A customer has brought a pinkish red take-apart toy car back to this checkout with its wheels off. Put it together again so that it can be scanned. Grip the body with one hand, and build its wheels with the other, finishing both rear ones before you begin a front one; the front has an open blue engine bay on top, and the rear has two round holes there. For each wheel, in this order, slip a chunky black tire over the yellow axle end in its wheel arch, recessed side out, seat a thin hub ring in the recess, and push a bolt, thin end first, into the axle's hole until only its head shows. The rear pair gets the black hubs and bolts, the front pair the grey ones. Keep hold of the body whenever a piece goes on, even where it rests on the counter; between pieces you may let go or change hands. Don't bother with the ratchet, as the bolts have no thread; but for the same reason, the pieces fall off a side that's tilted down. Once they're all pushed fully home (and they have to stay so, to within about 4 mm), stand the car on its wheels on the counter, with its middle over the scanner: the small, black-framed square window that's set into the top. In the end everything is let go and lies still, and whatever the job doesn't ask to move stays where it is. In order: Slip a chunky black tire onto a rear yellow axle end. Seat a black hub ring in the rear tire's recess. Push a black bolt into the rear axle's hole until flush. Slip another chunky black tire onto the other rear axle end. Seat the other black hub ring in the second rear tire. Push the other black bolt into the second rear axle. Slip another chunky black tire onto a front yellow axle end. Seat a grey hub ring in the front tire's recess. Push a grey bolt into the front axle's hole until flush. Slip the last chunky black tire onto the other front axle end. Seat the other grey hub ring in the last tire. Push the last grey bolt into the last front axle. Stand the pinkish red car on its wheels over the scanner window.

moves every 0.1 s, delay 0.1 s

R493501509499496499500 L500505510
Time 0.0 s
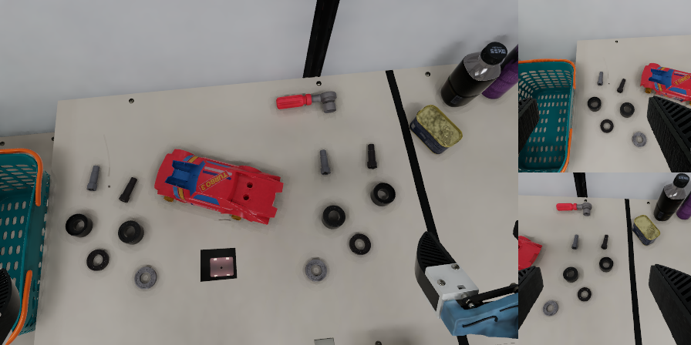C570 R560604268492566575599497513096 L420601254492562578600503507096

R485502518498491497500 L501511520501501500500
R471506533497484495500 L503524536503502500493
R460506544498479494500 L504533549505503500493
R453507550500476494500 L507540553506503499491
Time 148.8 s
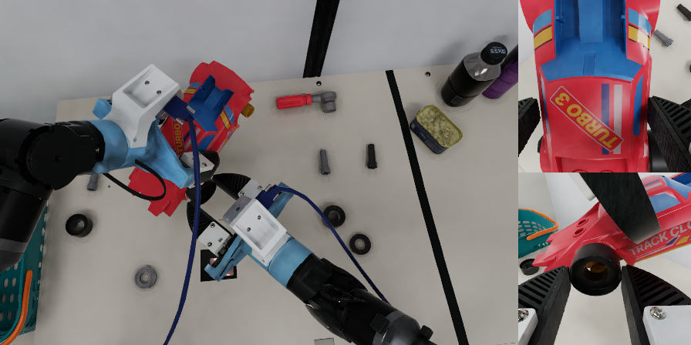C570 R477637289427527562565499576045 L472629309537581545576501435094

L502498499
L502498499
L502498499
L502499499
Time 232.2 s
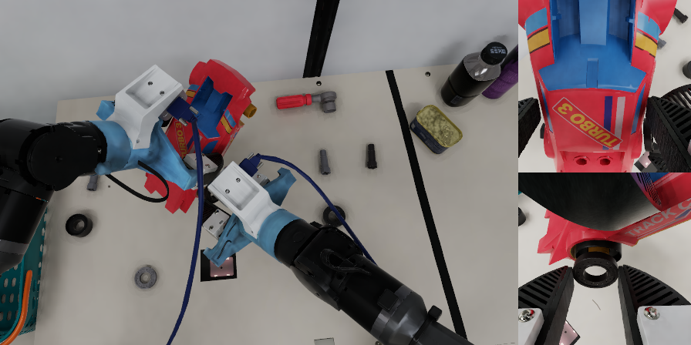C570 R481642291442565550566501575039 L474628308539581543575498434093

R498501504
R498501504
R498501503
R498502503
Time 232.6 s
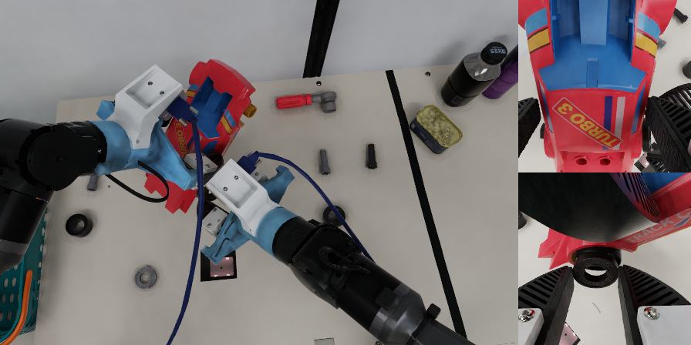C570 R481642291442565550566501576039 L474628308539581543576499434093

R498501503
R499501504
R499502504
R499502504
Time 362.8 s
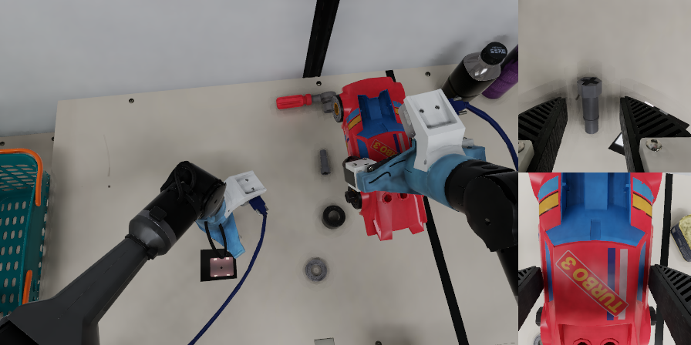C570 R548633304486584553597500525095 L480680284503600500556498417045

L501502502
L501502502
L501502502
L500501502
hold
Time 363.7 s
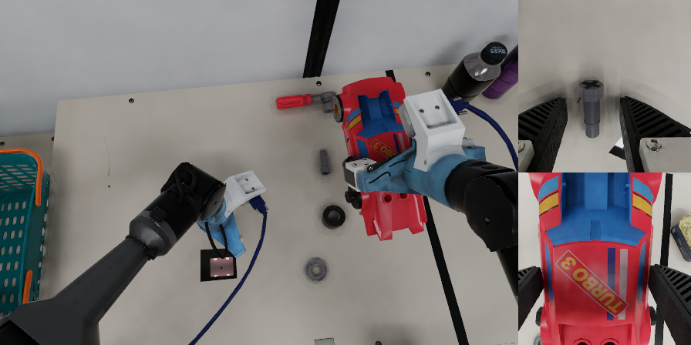C570 R548633304486584553597500525095 L481681284504600501557498418045

L500499500500500501461
L500499500500500501476
L501499500500500500494
L501499500499500500494
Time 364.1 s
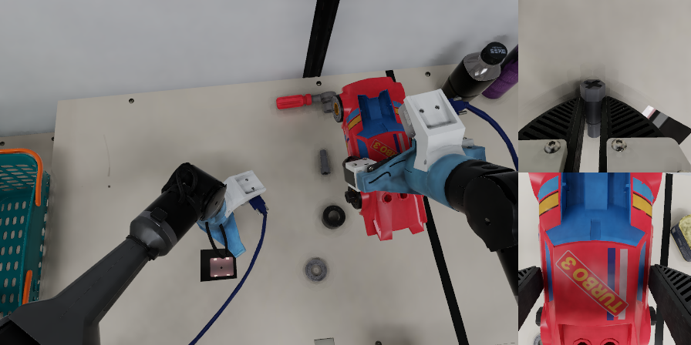C570 R548633304486584553597500525095 L480681285503600501557499418014

L501499500499500500494
L500492501500500499490
L499485501
L492482500501509499490
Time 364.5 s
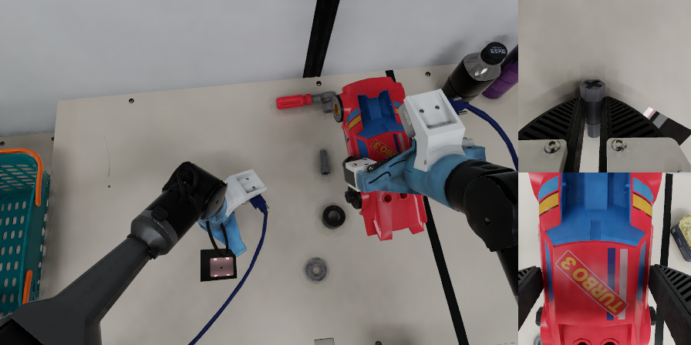C570 R548633304486584553597500525095 L481680285503600501557499418014

L486480499502518499490
L480482498502526499490
L476487496500530500490
L473493493499535501490
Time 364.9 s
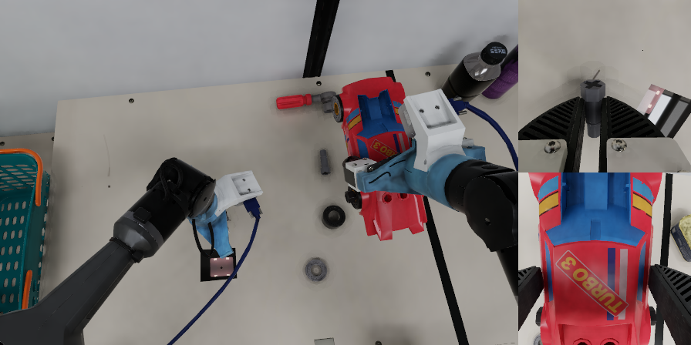C570 R548633304486584553597500525095 L476675286504600503537501407014

L471497491498538501490
L471500490498540501490
L471500489498541501490
L472501488498541501490
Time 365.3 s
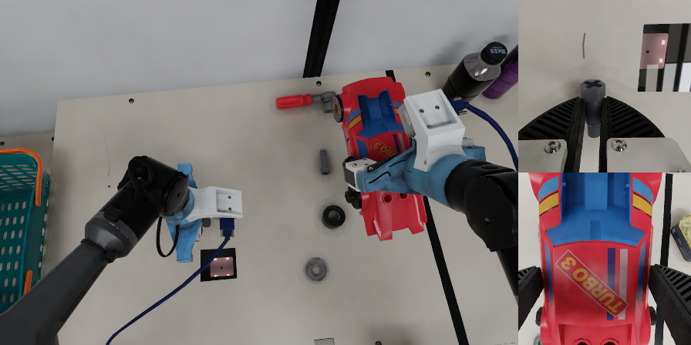C570 R548633304486584553597500525095 L467674284503600500494500400014

L473501488498541500490
L475503488498537499490
L478505489498534499490
L482508490499529499490
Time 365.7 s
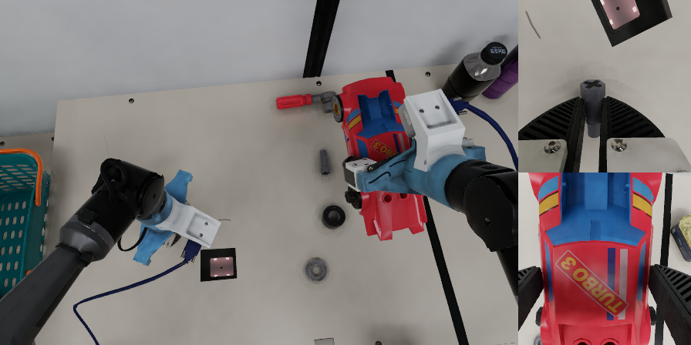C570 R548633304486584553597500525095 L458675281502600496453497412014

L485510492499526499490
L490513495500517498490
L495514498501509498490
L498513499501503498490
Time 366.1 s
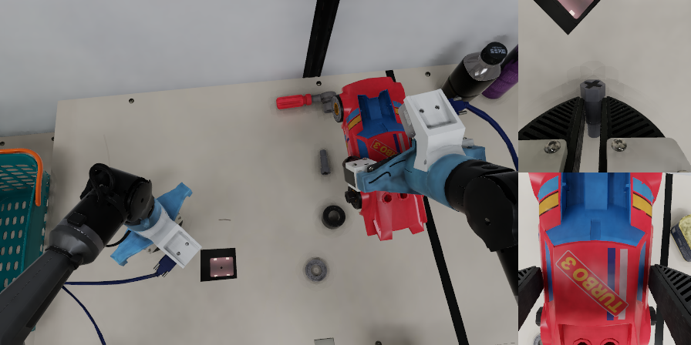C570 R548633304486584553597500525095 L455679279501600494434496425014

L500511499
L500508498
L500506498
L499504498
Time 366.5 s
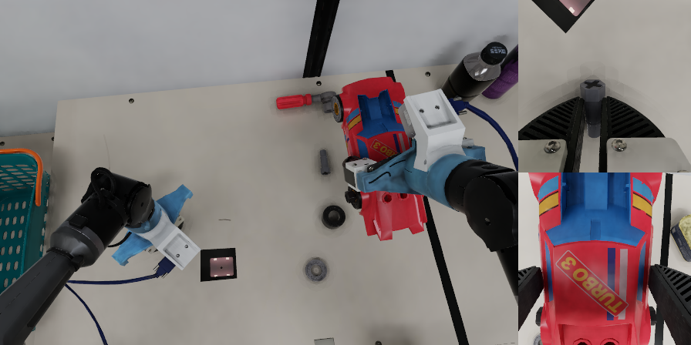C570 R548633304486584553597500525095 L455680280502600496434498425014

L499504498
L499504498
L500504498
L500503498
L500502498
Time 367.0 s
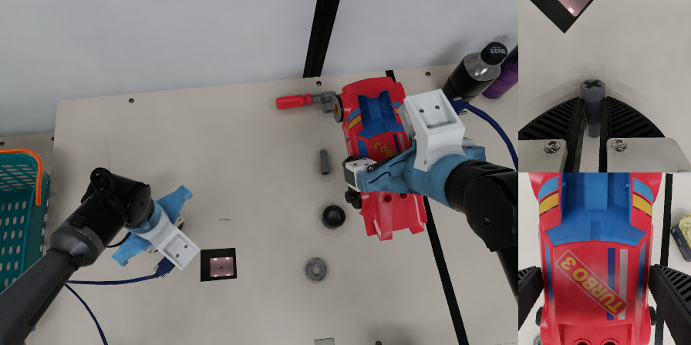C570 R548633304486584553597500525095 L455681279503600495434498425014

hold
hold
L499501499499500500527
L499501499499500500527
L500500499500500500520
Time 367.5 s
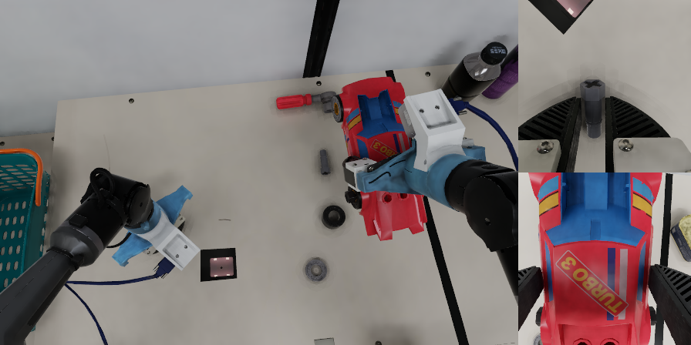C570 R548633304486584553597500525095 L455681279503600495434498425036

hold
hold
L501498502
L501498502
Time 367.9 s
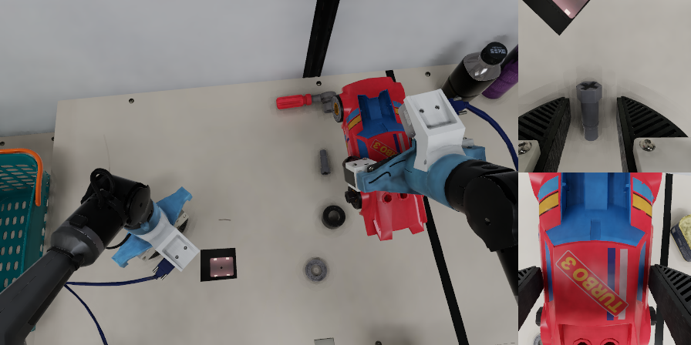C570 R548633304486584553597500525095 L454682279503600494434498425039

L500491502
L500483502502500500500
L501479501502492500500
L500476501502483500500
L500479500501474500500
L500482500500470501500
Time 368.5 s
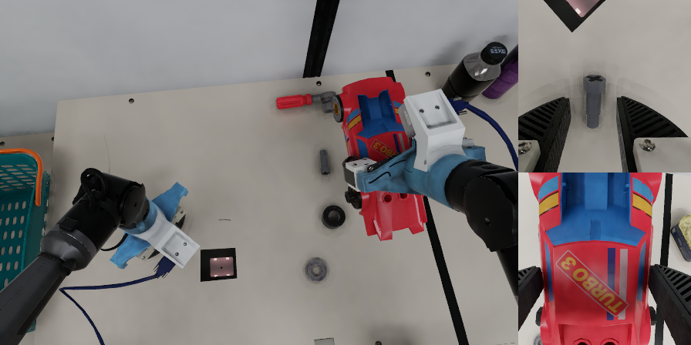C570 R548633304486584553597500525095 L455676279504600497446500416039

L500487499499465501500
L500490499498461502500
L500493500498459502500
L499494500499458502500
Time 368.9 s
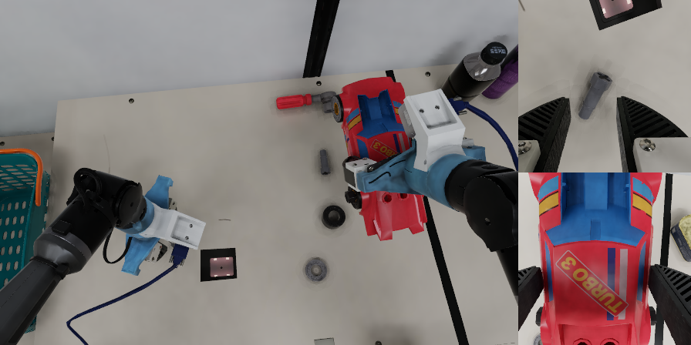C570 R548633304486584553597500525095 L455674279504600497484498401039

L499495500499457502500
L499495500499457502500
L499495500499457501500
L500494500499457501500
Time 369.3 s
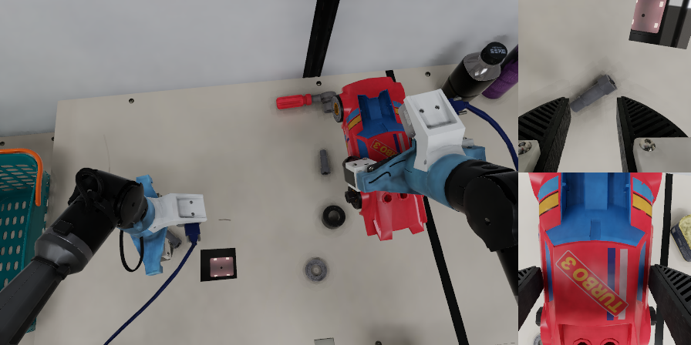C570 R548633304486584553597500525095 L455674279503600498532497405039

L500494500499457502500
L499494500499456502500
L499494501499456502500
L499494501499457501500
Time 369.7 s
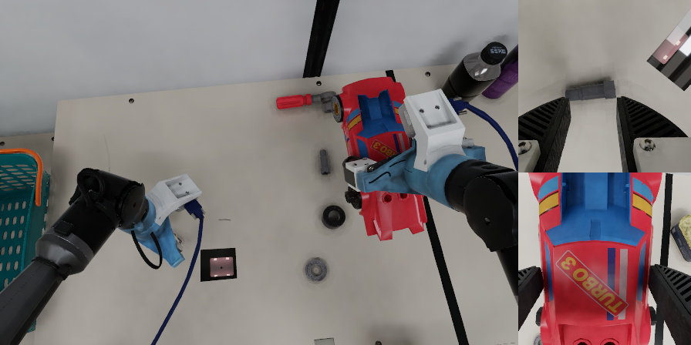C570 R548633304486584553597500525095 L455673278502600497573497432039

L500494501499457501500
L500495501499457502500
L500495502500456502500
L500495502500456502500
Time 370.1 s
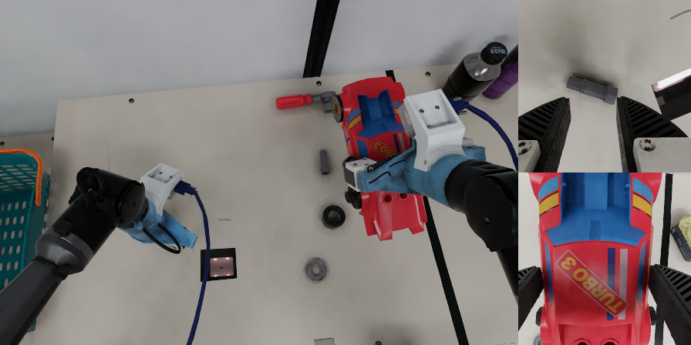C570 R548633304486584553597500525095 L455673278502600497597497474039

L500495502500457502505
L499495502500457502505
L499495501500457502500
L499496501500457502500
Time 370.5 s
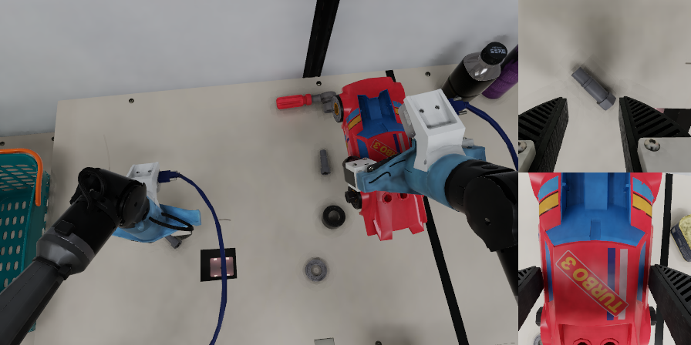C570 R548633304486584553597500525095 L456673278501600498597499522044

L499496502500457502500
L499495502500457502500
L499495502500464502500
L499496501500470502500
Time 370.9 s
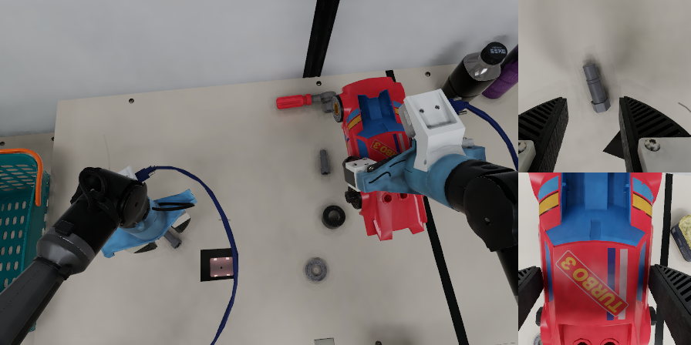C570 R548633304486584553597500525095 L456672278501600498577501564044

L499497501500483501500
L499497501500492501500
L499497501
L499497501
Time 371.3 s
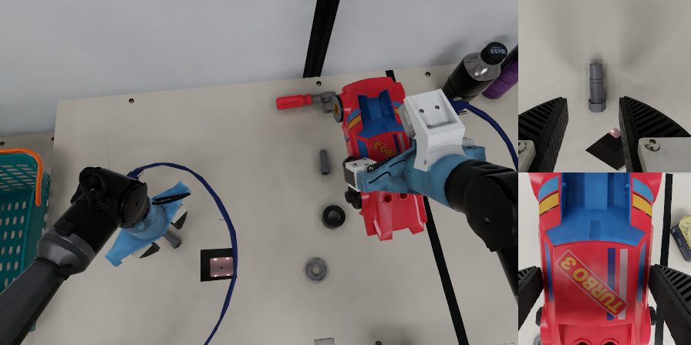C570 R548633304486584553597500525095 L456672278501600498567501574044

L499497501
L499497501
L499497501
L499498501
hold
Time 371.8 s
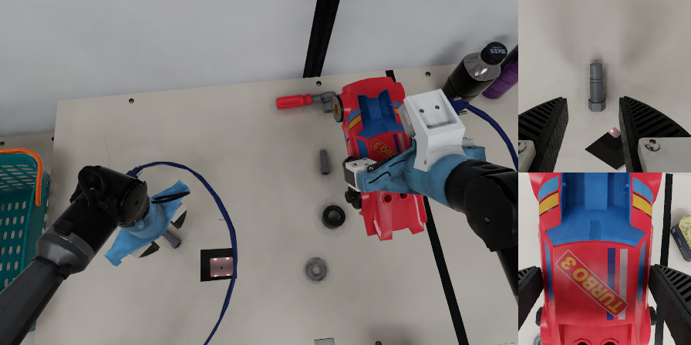C570 R548633304486584553597500525095 L456671279500600498566502575044

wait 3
L501508501
L501516501
L501522502501500500500
L500526502
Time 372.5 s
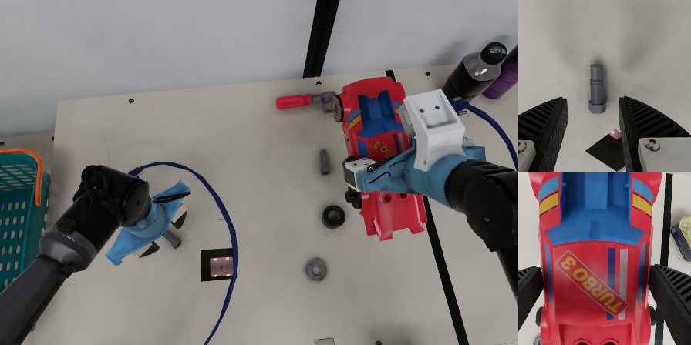C570 R548633304486584553597500525095 L456674279499600497566502575044

L500524502
L500520501
L500514501
L500511500
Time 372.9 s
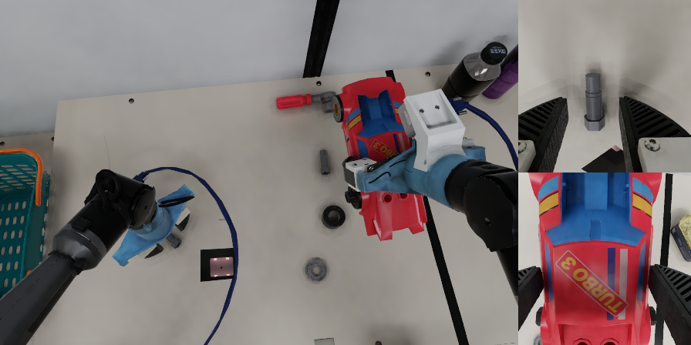C570 R548633304486584553597500525095 L456680279499600498566502575044

L500508500
L500506500
L500505499
L500505499
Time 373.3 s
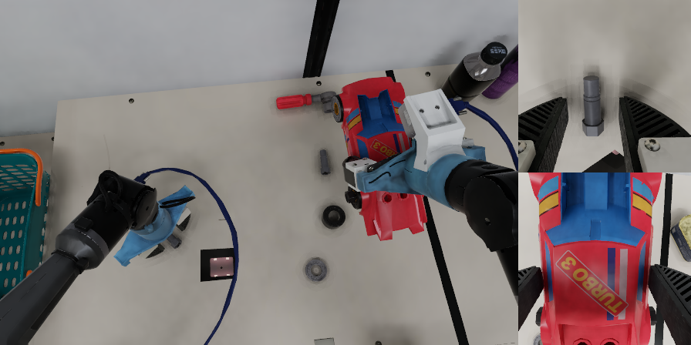C570 R548633304486584553597500525095 L456680279499600498566502575044

L500505499
L499505499
L499503500
hold
hold
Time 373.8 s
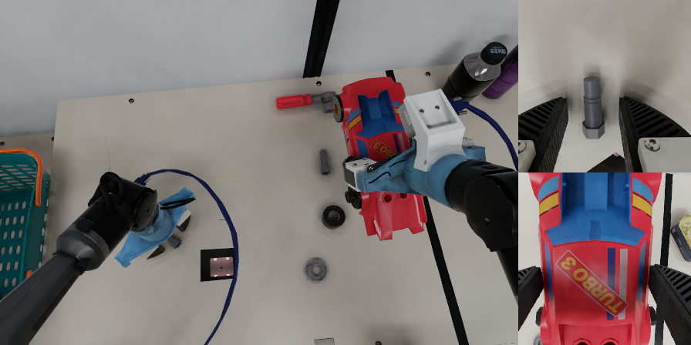C570 R548633304486584553597500525095 L456681279499600498566502575044

hold
L500501500500499501462
L500501500500500501462
L500500500500500500476
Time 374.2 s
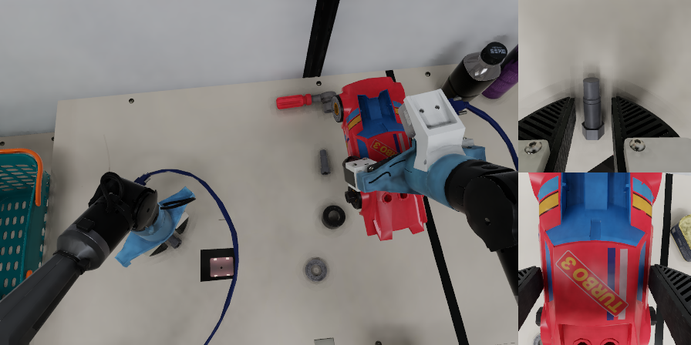C570 R548633304486584553597500525095 L456682279499600498566502575014

L500500499500500500493
L500500499500500500494
L500500500500500500494
L500492499
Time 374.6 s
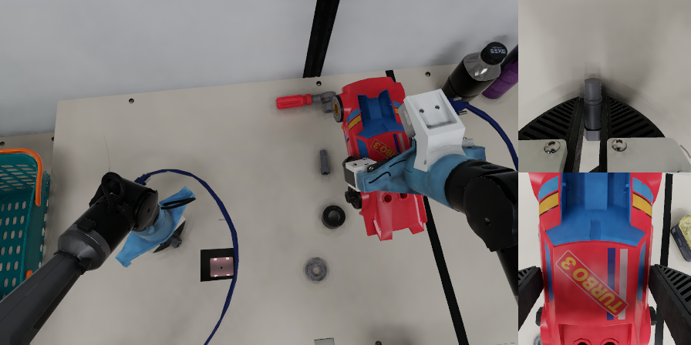C570 R548633304486584553597500525095 L456682279499600498566502575014

L500485499
L500481504501509500490
L500478510502518499490
L500479515503528499490
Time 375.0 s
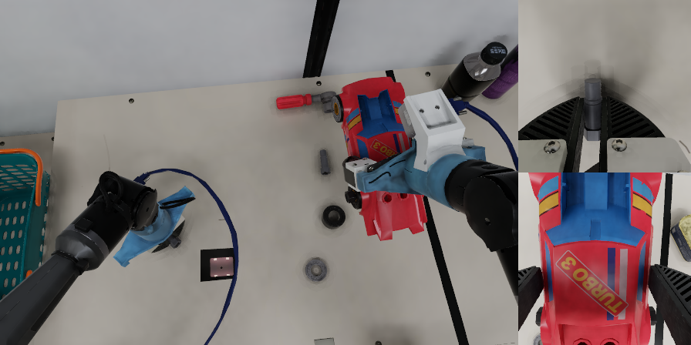C570 R548633304486584553597500525095 L456679280499600499571502570014

L500480517504532500490
L499485518504536500490
L498489519504539500490
L497493520504541501490
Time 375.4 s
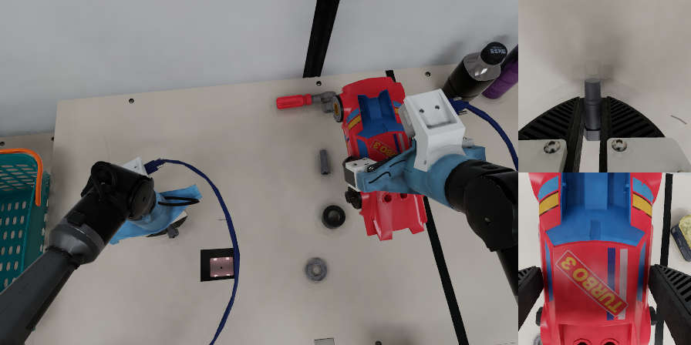C570 R548633304486584553597500525095 L456675285501600503592498538014

L498496520504542502490
L499498519504539502490
L499500519504536502490
L498503518504530501490
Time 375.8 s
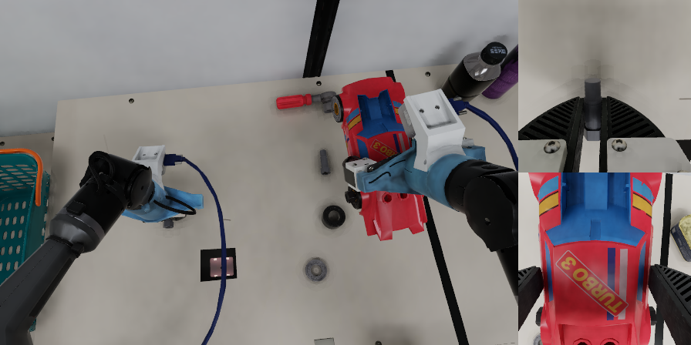C570 R548633304486584553597500525095 L455676289501600504600499495014

L498504518504527501490
L499507515504518500490
L501509512503510500490
L501508509503504499490
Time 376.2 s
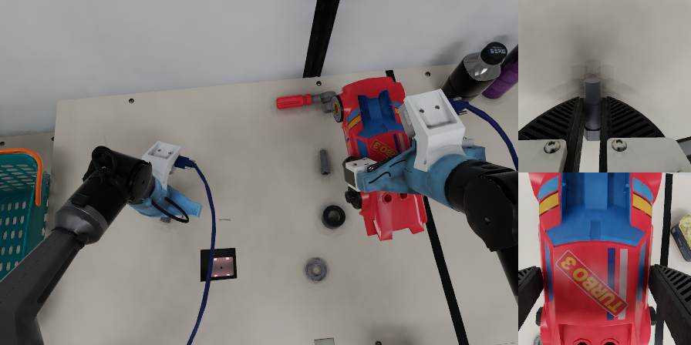C570 R548633304486584553597500525095 L455679292501600506596500471014

L500508506
L500504504
L499502503
L499500502
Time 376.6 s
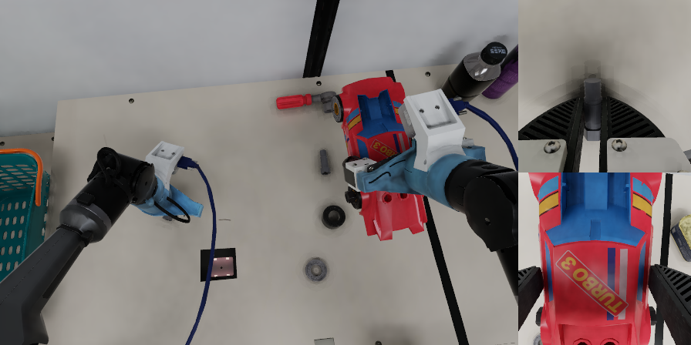C570 R548633304486584553597500525095 L455681293502600507596500471014

L499499502
L499499502
L500498502
L500499502
L500499502
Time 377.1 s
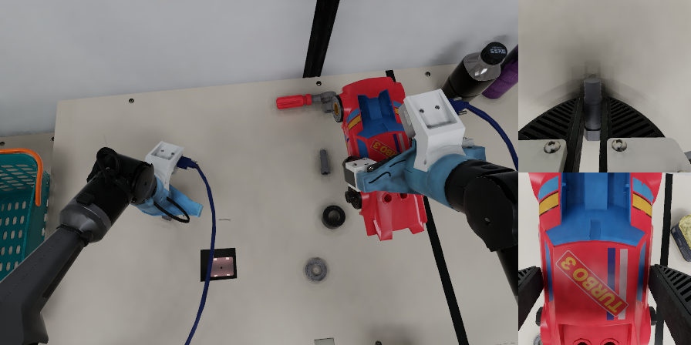C570 R548633304486584553597500525095 L455681294502600507596501470014

hold
hold
hold
hold
L501499501500500500527
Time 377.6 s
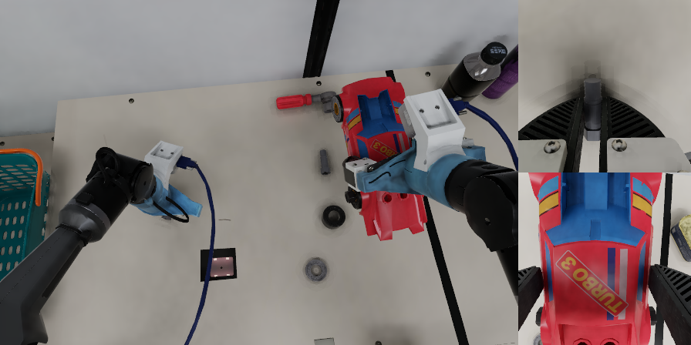C570 R548633304486584553597500525095 L454681294502600507595501470014

L501499501500500500527
L501499500500500500520
hold
hold
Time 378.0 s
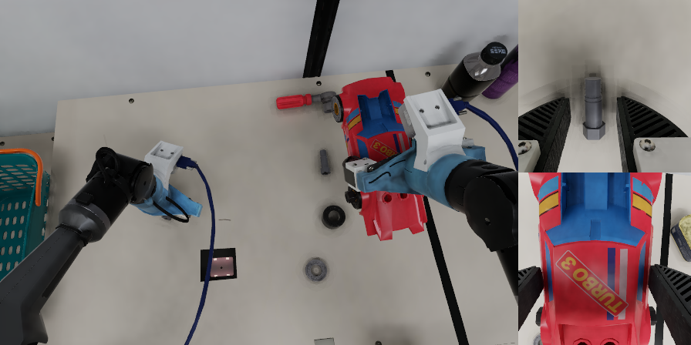C570 R548633304486584553597500525095 L454681294502600507595501470040

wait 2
R496501498500497500490 L500492500
R491503496500494500490 L500485500
R485505493501490500490 L500482502506500498500
R481507491501487501490 L500481503512500496500
